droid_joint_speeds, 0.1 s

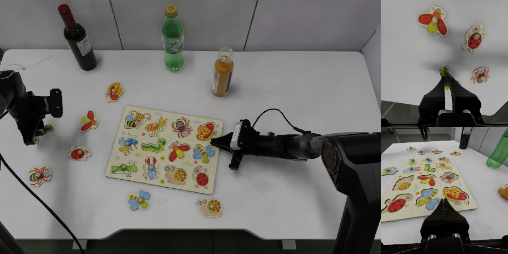R joints 8 130 -53 -78 -54 20, 361 -78 17, 24 85 -46, 96 -27 0, 0. L joints 11 115 -79 4 57 89, 373 406 61, -1 8 -100, -97 -22 -1, 11. Camera 9 -3 847, 44 0 -90, 1 -100 1

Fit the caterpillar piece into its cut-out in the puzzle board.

[0.00, 0.01, -0.02, -0.03, -0.01, 0.01, 1.00, -0.01, 0.01, -0.03, 0.01, 0.02, -2.06, 1.00]
